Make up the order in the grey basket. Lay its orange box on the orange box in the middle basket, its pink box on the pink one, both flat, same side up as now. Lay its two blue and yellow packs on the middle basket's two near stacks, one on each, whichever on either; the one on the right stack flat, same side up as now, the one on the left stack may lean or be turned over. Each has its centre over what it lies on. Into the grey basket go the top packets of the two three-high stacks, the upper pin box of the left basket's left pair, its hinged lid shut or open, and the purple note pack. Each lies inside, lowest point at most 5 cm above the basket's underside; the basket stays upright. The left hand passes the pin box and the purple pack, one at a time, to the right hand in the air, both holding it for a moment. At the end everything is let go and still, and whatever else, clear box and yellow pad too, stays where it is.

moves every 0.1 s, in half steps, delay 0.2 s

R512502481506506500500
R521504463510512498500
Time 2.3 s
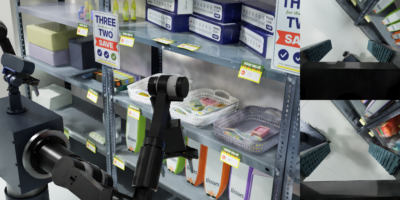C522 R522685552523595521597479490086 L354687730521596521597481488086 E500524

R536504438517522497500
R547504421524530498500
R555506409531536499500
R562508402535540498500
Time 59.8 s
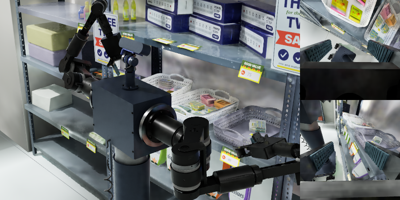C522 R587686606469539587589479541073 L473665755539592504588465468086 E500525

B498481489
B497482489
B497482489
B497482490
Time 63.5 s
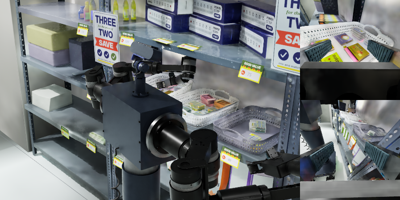C522 R593686579476539589592479534073 L522695803468545583591491540086 E500524

L477520542489450503500
L475516536491456504500
L473516533492460502500
L468520537490466496500
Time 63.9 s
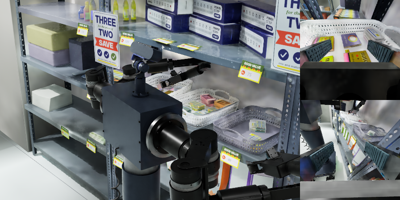C522 R593686579476539589592479534073 L518699812441550564572496569086 E500524

L463522541490470494500
L471522532490482489500
L482524517492494486500
L488514512495496492500
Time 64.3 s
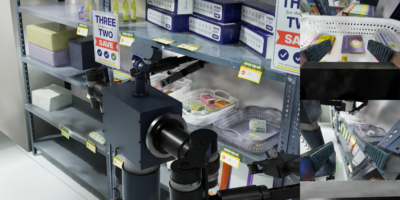C522 R593686579476539589592479534073 L511705820430557543553500585086 E500524

L495502504
hold
hold
hold
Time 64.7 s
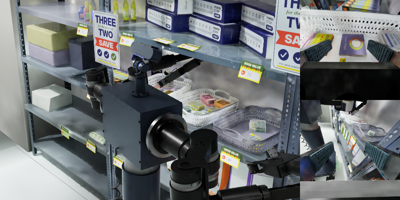C522 R593686579476539589592479534073 L509706822432561540551500586086 E500524

hold
L501510510499504497500
L505518519497506493500
L503520514495502492500
L502520504494500491500
L502520501495500490500
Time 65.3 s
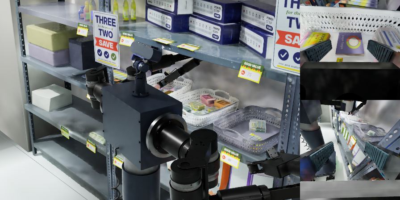C522 R593686579476539589592479534073 L510709824435564541553500585086 E500524

L501520498496500491500
L500512500498500496484
L499502502498500499484
L500500500500500500489
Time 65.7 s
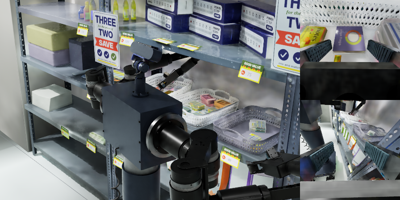C522 R593686579476539589592479534073 L510713824439569539553499585082 E500524

L501498498500500500493
L501496498500500500493
L500498500500500500493
hold
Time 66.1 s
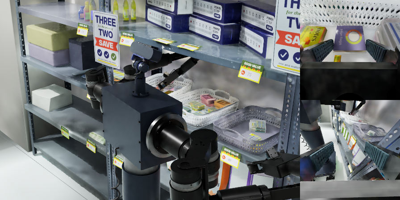C522 R593686579476539589592479534073 L510712824439569539553500585078 E500524

hold
R504494521499494490511 L499482502505500508490
R505490541498488480511 L496462502509500515490
R507480572498480468509 L525454482514510523490
R511474598496476460500 L552452464518520525490
R512468615494474456500 L582448454521528520490
R511466624493474454500 L599442450522534514490
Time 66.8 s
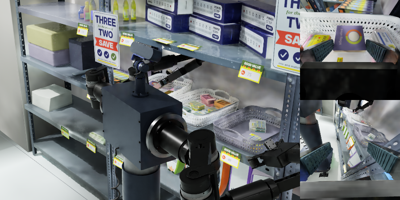C522 R595682594474546585580461546082 L515703821433555550559500581078 E500524

R509466627493476454500 L606444445522542506490
R509464627494478456500 L605448442521546504490
R508466622496482460500 L596462442514552504490
R504468620499486464500 L589476442510556503490
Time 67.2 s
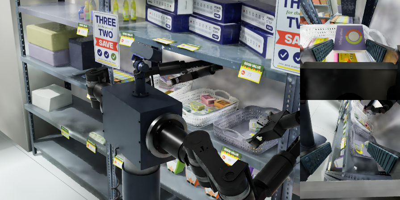C522 R598676617477557579558443558082 L535692811446541573578494562078 E500524

R502476597501492475500 L578484442505556503490
R501484575505496484500 L571490440501556505490
R498504553502498492500 L565494436502556508490
R492520535 L561494432502558508490
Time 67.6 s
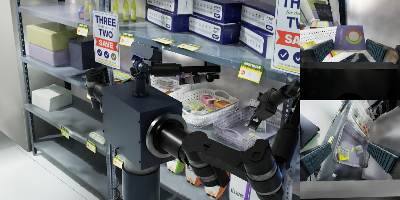C522 R600669642485561578538431562082 L555687796485535592598494519078 E500524

R495516516 L556492424503556511490
R498504503 L552492419504554512490
L547490412505554515490
L544490405506554518490
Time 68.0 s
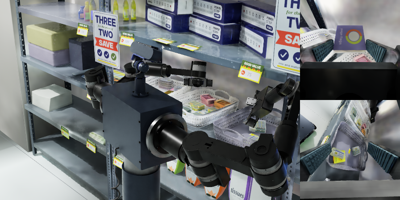C522 R599671647486561578536430562082 L568685780522533592597503476078 E500524

L541492399505552519490
L538492396505550522490
L538492392506550525490
L536492388506550525490
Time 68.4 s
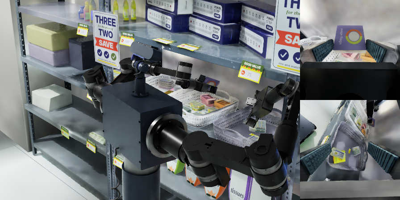C522 R599671647485561578536430562082 L576684761548535580581517444078 E500524

L533492384509550524490
L531492381511550521490
L529492377515550518490
L525492375517552518490
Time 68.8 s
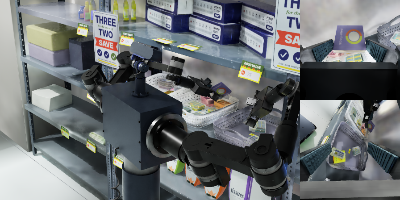C522 R599671647485561578536430562082 L584682736568542560549534420078 E500524

L520492372518550513490
L518492371517548510490
L517492369517548506490
L512490369517546503490
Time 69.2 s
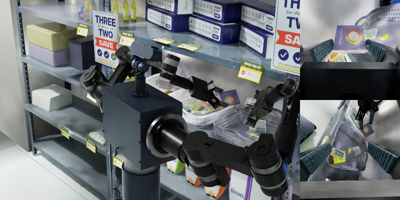C522 R599671647485561578536430562082 L589681709582545536510550414078 E500524

L509488370518546502490
L506488368517546499490
L502488382515540498490
L501490395514534497490
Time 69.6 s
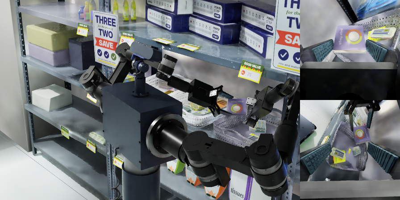C522 R599671647485561578536430562082 L592678680589544511479561424078 E500524

L500492423511524497490
L499494448507516497490
L500498474503508499490
L500500496
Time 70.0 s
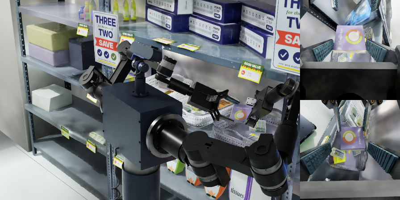C522 R599671647485561578536430562082 L592676659591542493464569438078 E500524

hold
hold
hold
R497506512499500502500
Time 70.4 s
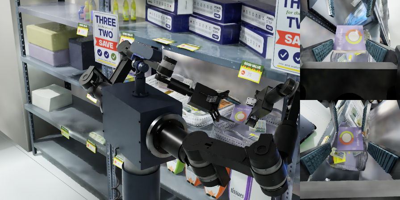C522 R599671647485561578536430562082 L592676658590542493463569438078 E500524

R494512525496502502500
R493518526
R494520525
R494520522
R495518520
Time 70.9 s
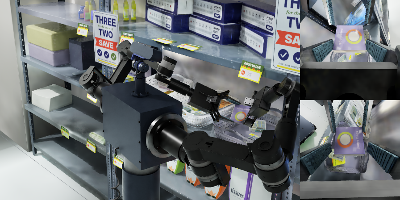C522 R598674652486562577538432562082 L592676658590542493463569438078 E500524

R497510512500500500487
R498506503500500500485
R499502502500500500488
R500500500500500500493
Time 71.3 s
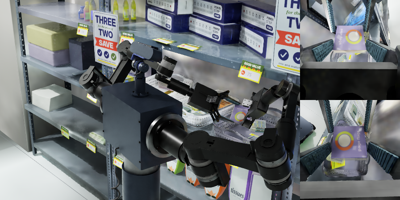C522 R598676654486562577538432563080 L592676658590542493463569438078 E500524

R500500500500500500493
R500500500500500500493
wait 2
L501500498500500500514
L500500500500500500507
L500500500500500500506
hold
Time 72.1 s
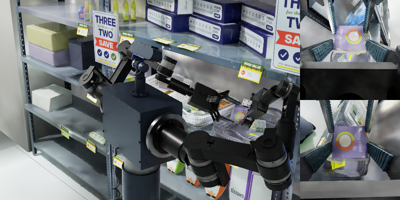C522 R598677654486562577538432563078 L592676658590542492463569438081 E500524

hold
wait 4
L480492502
L458482503
R504506505499508506490 L466490521498492503500
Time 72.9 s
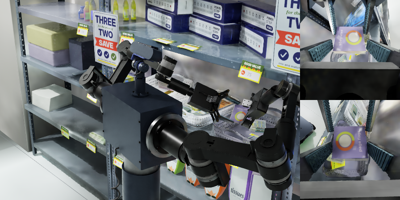C522 R598677654486562577538432562078 L591675658590542492463569439082 E500524

R505510510495516511490 L480500540498484508500
R507516516494526517490 L492518575494468510500
R509520520493534524490 L501528606492454509500
R509524524492540525490 L498528618492454505500
